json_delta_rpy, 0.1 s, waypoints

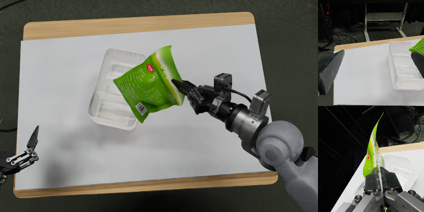R 511 -43 254, 66 70 -29, 52 -69 -49, 6. L 416 326 298, 91 -28 -31, -29 -96 2, 88. Camera 161 24 1135, 31 -2 -95, -8 -100 0

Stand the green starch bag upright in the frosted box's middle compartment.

{"right": {"position": {"x": 20.1, "y": 36.0, "z": 30.8}, "rotation": {"roll": -9.3, "pitch": -5.3, "yaw": 8.5}, "grip": 0.00}}
